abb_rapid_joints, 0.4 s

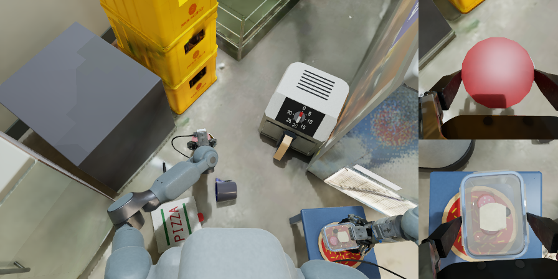R joints -35 -26 -45 111 16 27 -45, 146 -447 333, -5 36 -93, 99 15 0, 91. L joints 29 -72 32 -72 -83 20 -59, 592 92 142, 57 11 -81, 16 -99 -2, 92. Camera 74 31 1449, 37 2 -93, 2 -100 -1
T_ROB_R: MoveAbsJ [-34.8,-26.0,-45.5,110.6,15.6,26.7,-45.3], vmax, fine, tool0;
T_ROB_R: g_MoveTo 91.3;
T_ROB_L: MoveAbsJ [28.6,-72.0,31.7,-72.2,-82.9,19.6,-58.9], vmax, fine, tool0;
T_ROB_L: g_MoveTo 92.5;

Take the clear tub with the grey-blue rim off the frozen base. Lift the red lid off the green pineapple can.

T_ROB_R: MoveAbsJ [-34.1,-23.6,-41.2,114.7,22.3,14.7,-47.2], vmax, fine, tool0;
T_ROB_R: g_MoveTo 80.6;
T_ROB_L: MoveAbsJ [31.1,-69.7,30.7,-75.9,-82.7,16.5,-61.7], vmax, fine, tool0;
T_ROB_L: g_MoveTo 82.3;
